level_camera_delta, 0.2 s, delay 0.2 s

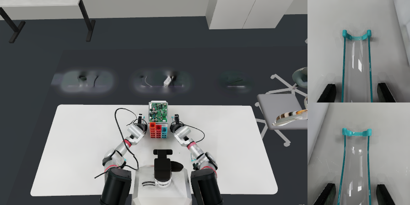R 165 1406 593, -6 82 57, 99 0 11, 58. L -139 1408 603, 5 82 57, 100 0 -9, 58. Camera 1425, -2 86 51, 100 2 0

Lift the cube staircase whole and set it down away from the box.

R498489499500500501501 L502487502501501500501
